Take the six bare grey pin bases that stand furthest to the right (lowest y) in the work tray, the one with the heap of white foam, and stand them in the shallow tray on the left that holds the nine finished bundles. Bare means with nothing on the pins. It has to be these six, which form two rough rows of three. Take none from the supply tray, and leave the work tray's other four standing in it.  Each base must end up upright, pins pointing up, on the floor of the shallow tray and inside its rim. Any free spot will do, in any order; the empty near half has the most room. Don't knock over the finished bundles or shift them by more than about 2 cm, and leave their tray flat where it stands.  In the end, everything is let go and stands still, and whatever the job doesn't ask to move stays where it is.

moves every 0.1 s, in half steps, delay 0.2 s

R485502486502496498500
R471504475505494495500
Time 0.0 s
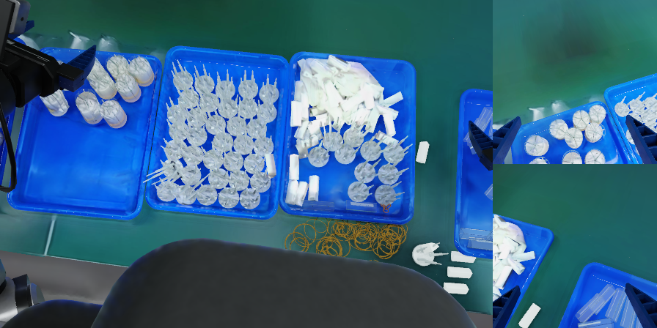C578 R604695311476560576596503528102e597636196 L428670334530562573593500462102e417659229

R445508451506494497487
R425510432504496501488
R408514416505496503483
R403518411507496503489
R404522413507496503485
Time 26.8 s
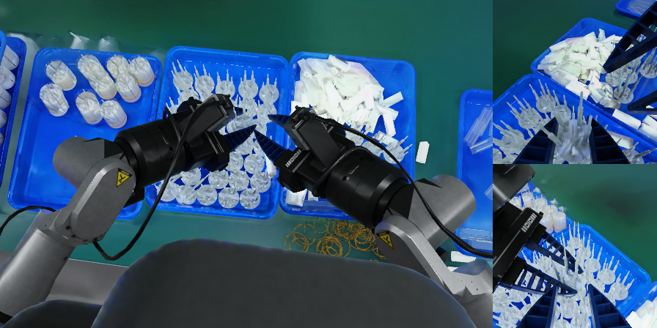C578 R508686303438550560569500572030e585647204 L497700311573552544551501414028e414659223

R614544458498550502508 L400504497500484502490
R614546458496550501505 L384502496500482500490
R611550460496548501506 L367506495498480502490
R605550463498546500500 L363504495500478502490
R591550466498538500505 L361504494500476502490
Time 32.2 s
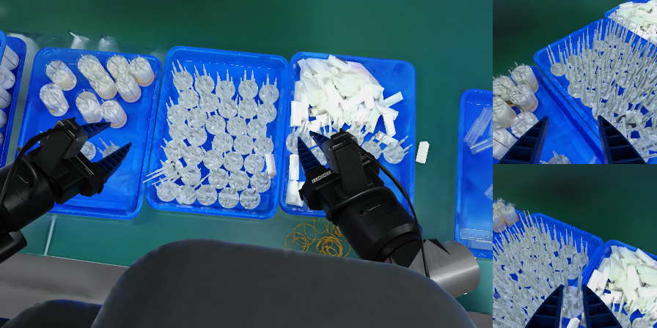C578 R519689301458550575587501549018e569651185 L447699304559553561571501430048e395643200

R426500531502464498500 L634482509502522498500
R445500522502472500500 L625484509502520500500
R462502517500480500500 L619484510502520500500
R481502509500490498500 L592486506500516498500
R495500505 L568490504500512498500
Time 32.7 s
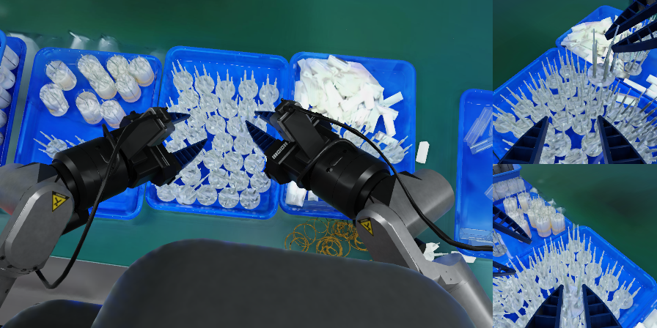C578 R500690308436550558567500574018e578652209 L479696306569553548557501418048e403653212

L533496502500506500500
L512498500
hold
hold
hold
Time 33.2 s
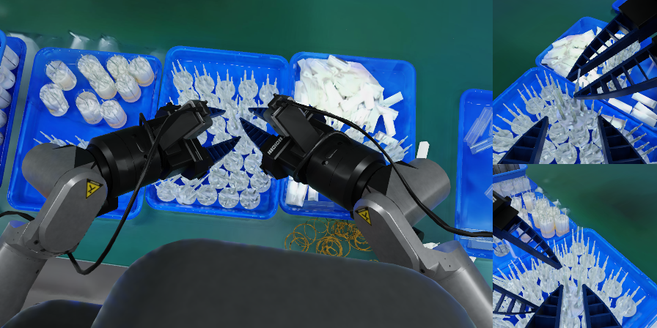C578 R498689309435550556565500576018e579651213 L491694307573553543551501414048e409657219

L516510507
L529520517
L534522518
L531520517
L525516514
L518510511
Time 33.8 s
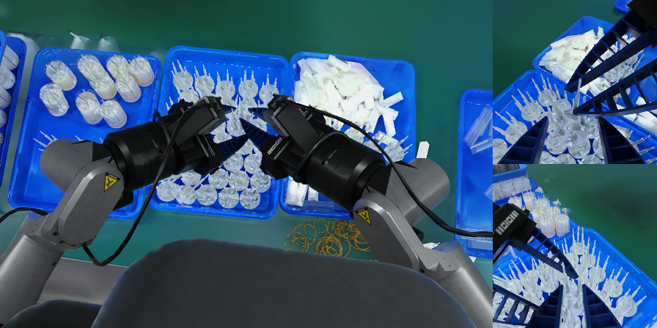C578 R498690309435550556565500576018e579651213 L496698310573553543551501414048e413658222

L509506507502500500465
L505502503502500500465
L502502500500500500478
L502500500500500500487
L502500500500500500487
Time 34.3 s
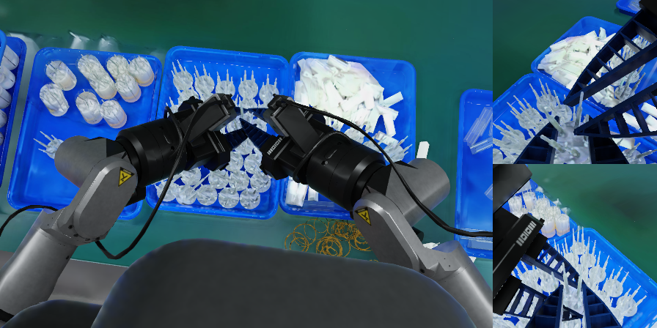C578 R498690309435551556565500576018e579651213 L499700312573553544551501414026e416659224

L502500500500500500487e493498505
R502500498500500500514
R502498498500500500511
R518486485500500500506
R535474469
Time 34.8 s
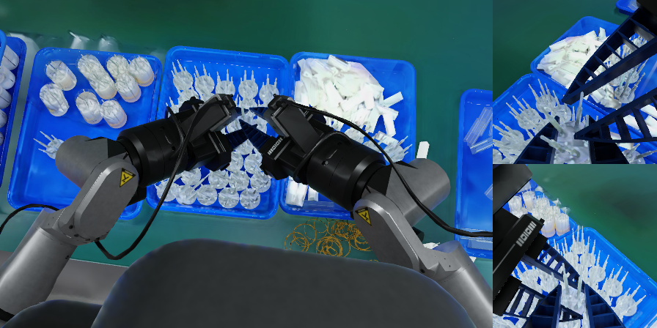C578 R498690309435551556565500576025e580651212 L499700312573553544551501414026e415659224

R575480465 L487500496
R604492466500502500500 L474500492500498500490
R628516478500506498500 L453500486500494500490
R633530483 L440500482500492500490
R642540487499506496500 L419504476500490500490
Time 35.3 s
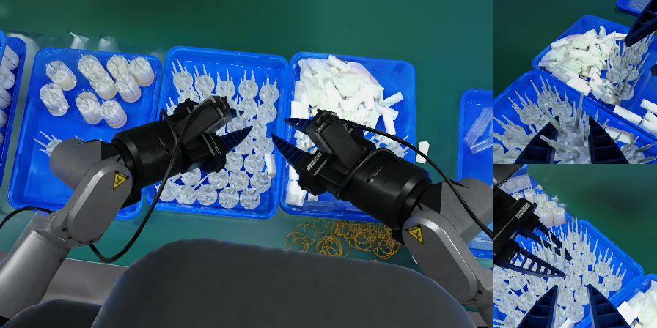C578 R514686302434550557565500576029e591643204 L496700310573552544552501414026e412658222

R644540489499506496500 L405502470500488500490
R642540487498506498500 L388504465498486502490
R640540490498508498500 L382504462498484502490
R632542491498508500500 L377506460498484502490
R624544491498508500500 L377506458498486500490
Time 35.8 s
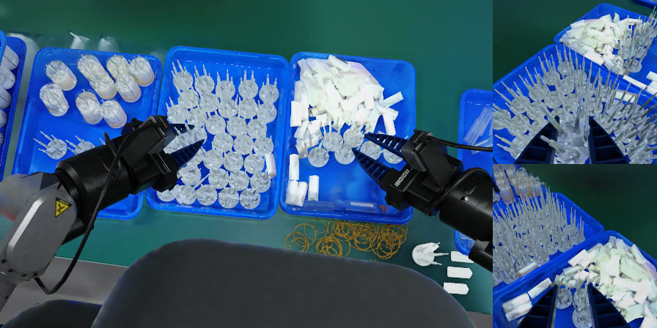C578 R548694298436550558567499575029e600633197 L473700304568552552560501420026e400650209

R603538494500508500500 L377506460498484500490
R583532498 L375510461496484501490e493458436
R559524500 L395542466498486500490e520490452
R545518500 L410570475498486500490
R521508502 L450582482496490501490
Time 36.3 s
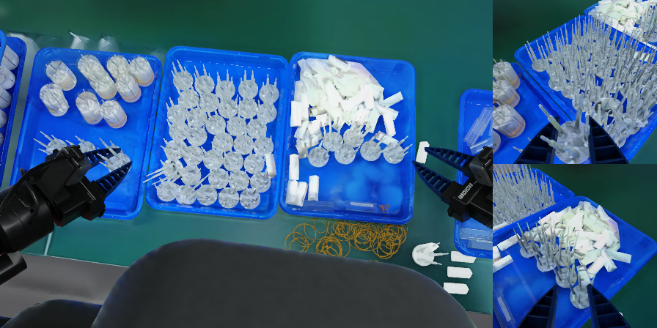C578 R576705295438551560570500572029e598636199 L441703294561552560570502428026e393639194

R507502503 L479578496
R496498503 L500558502
L500542502
L500520502
L500506502
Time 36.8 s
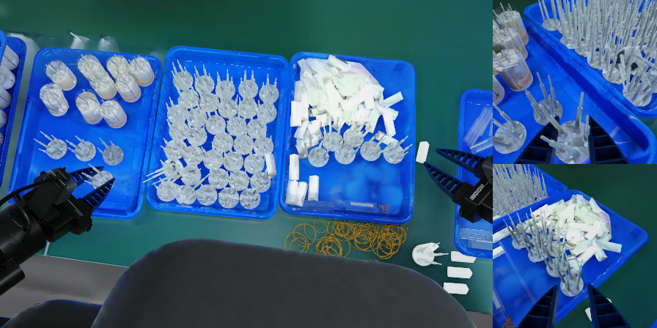C578 R579706295439551560570500571029e597637201 L434719291558553562572502431026e400644193

hold
hold
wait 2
R497516505 L500508500
R492530510 L500516500
R481540518 L500520500
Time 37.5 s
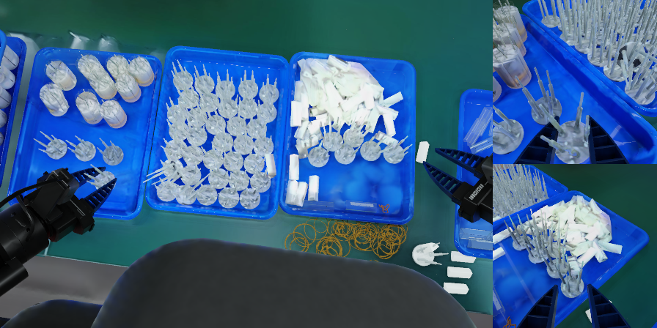C578 R578706296439550561570499571029e597637202 L434721291558553562573502431026e401646195

R474542523 L500520500
R474534525 L500516500
R477526522 L500514502
R483518517 L500510502
R488514512 L498508502
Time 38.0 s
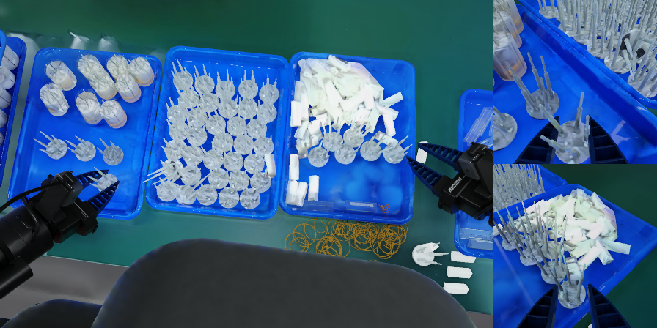C578 R574715300438550561570500571029e593642209 L434726291558553562573501431026e403648196

R495508507500500500484 L498506500500500500523
R498502500498500500484 L498502500500500500523
R500500498498500500492 L500500500502500500516
R500502498500500498495
R502502498500500498495
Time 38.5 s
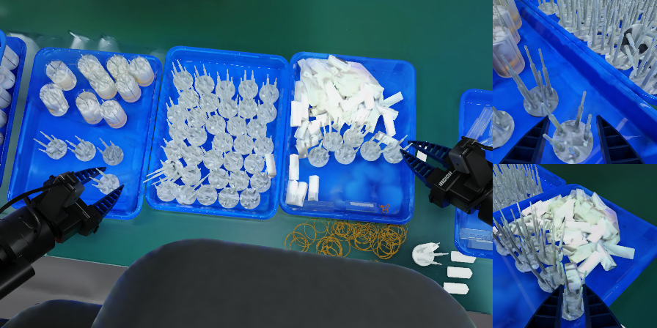C578 R571716303438550561570500571018e591643211 L434727291558553562572501431047e403649197

R502502498500500500495
R501500492500500500505 L493492497
R501500484 L490486492
R502500475 L480474479
R503498471 L475464472
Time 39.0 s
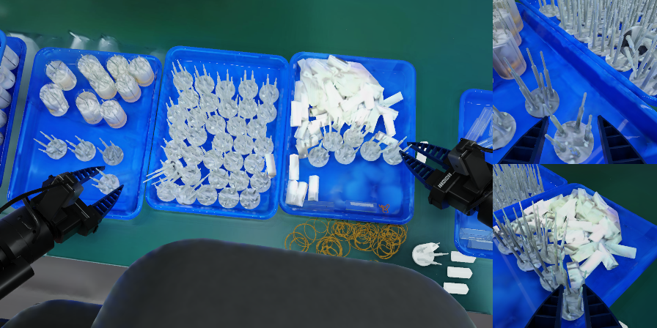C578 R571717301438550561570500571018e591643209 L433726291558552562573502431048e403647196

R503484473 L475444474
R502470479 L480430479
R502448489 L496422490
R499434496 L510418498500502500500
R498412498 L542438509500508502500
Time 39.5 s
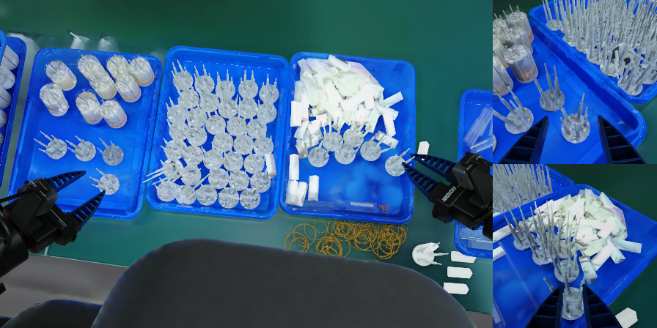C578 R571712296438550561570501571018e593641202 L429713286558552562573501432048e398640189

R495396495 L566462519500510502500
R456414504 L585476524500514500500e494514525
R417440512502496498500 L588484527502514500500e500526535
R385468514500494500500e511488506 L589486531502512500500
R377488517502494500500e506498523 L588488529502512500500
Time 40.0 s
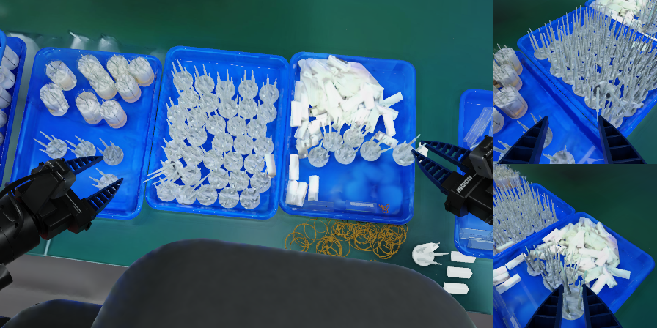C578 R566692297439551561571500570018e599632193 L443701290562553558568501427048e393636191

R371498518502492500500 L588486529502514500500
R372496520502492502500 L590486529502512500500
R372494522502494502500 L590484529502512500500e535548547
R370494523502494502500 L590484529502512500500
R368492521502494502500 L587484532502512500500
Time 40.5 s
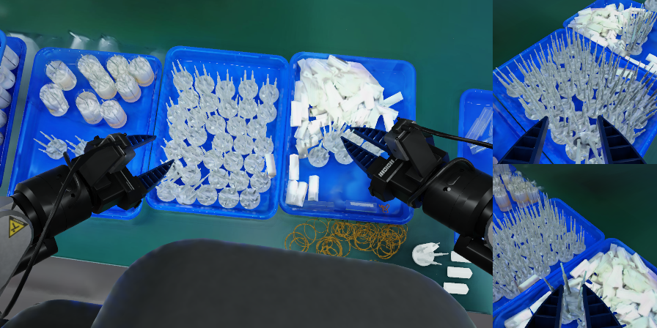C578 R536690302438552559569500573018e599634200 L465698298567553552561501420048e395644203

R372492522501494504500 L586486530502512500500
R388490520501494504500 L574490526502510500500
R406492518 L564490519502508498500
R429494512 L545494514500506500500
R444496508 L534496510500506500500
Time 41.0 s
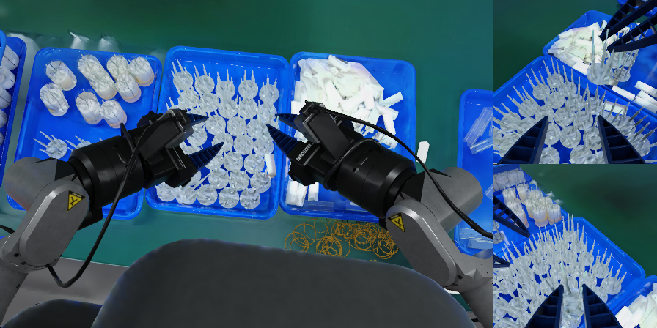C578 R505690308436552557566499575018e586647210 L486695305572553545553501415048e405654215

R472498505 L519498507
R490498502 L506500501
hold
hold
hold
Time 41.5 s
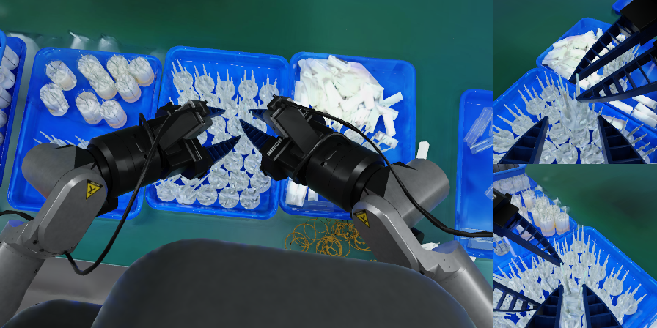C578 R498690309435551556566500576018e579651213 L491694307573552544551501414048e408656220

hold
L516512507
L529522515
L536520518
L532518519
L525514514
L520512509
L511506506500500500465
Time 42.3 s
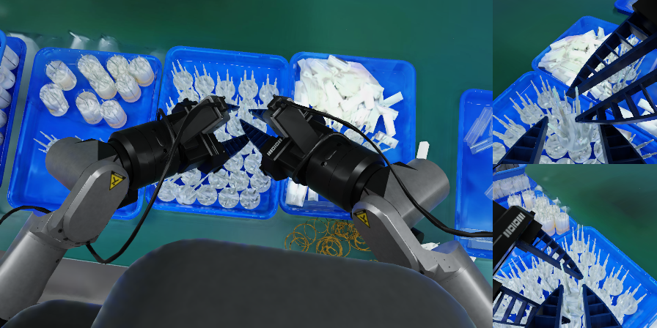C578 R498690309435551556566500576018e579651213 L497699310573553543550501414048e413658223

L507502503500500500465
L502500502500500500478
L500500502500500500487
L500500502500500500487
L500500500500500500487
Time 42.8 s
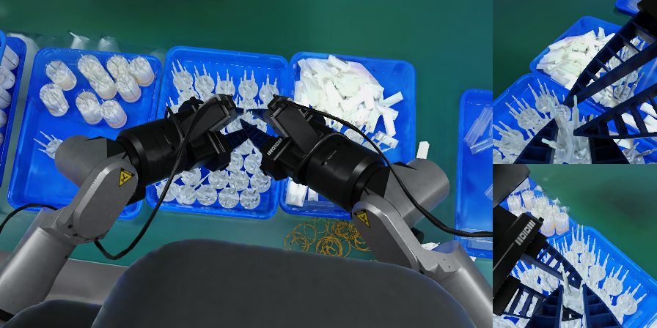C578 R498690309435551556566500575018e579651213 L499700311573553543550501414027e415659225

hold
R500498498500498500514
R500498498500498500511
R520486484502500500505
R537476469
R577486466 L487500496500498500490
R608498469498498500500 L475500494500496500490
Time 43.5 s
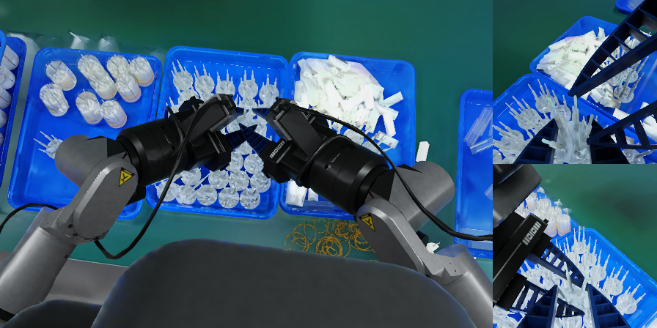C578 R500688307434550556565500576029e583649211 L499700311573553543550501414027e414659224

R635524483499498496509 L452500490500492500490
R641540496499498496509 L437500487500492500490
R646552497497498496510 L415502480500490500490
R648550499497500496506 L403500476500486500490
R644552499497500496508 L388502473500484502490
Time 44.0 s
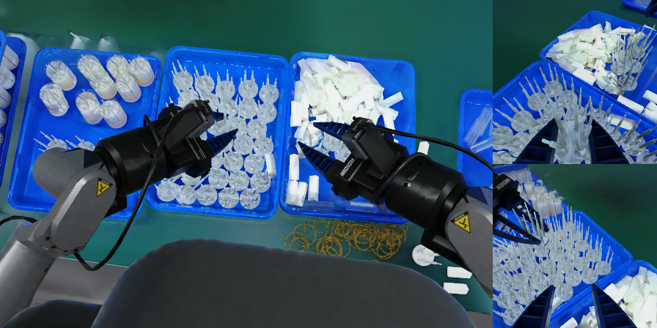C578 R526690301431549554562500579038e599635205 L489700309571552547555501416027e409656218

R632550501500500498505 L381502470500484502490
R606544502498502500506 L375504469498484502490
R588540503 L375504469498484500490
R560526504500500502500 L375502471500482500490
R545520504 L373506469498482502490
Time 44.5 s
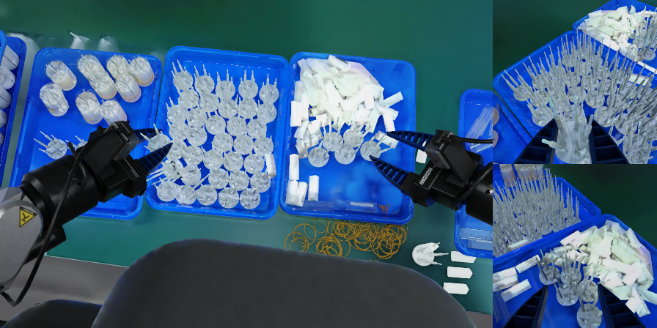C578 R557702299431551551560500580049e599635205 L460700302564552556566501424027e396645203

R523508506 L373508467498482502490
R509500505 L375508469498482502490
R501496504 L392538474498484500490
R501496504 L411566479500486500490
R500496502 L451578488500492498490
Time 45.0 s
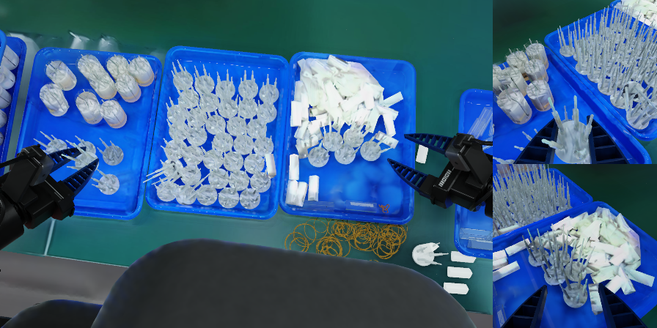C578 R564706299431551551559500580050e598637209 L429702295555553565576502435027e392636191

L482578499
L499556504
L503540504
L503518504
L502504502
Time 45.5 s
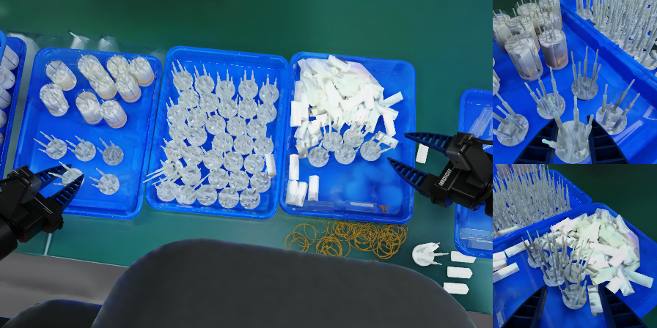C578 R564706300431550552560500580050e598637209 L419721292552553567579501438027e400644194

hold
hold
R493514507 L500506502
R484526513 L500514502
R473536517 L500518502
R471540519 L500518502
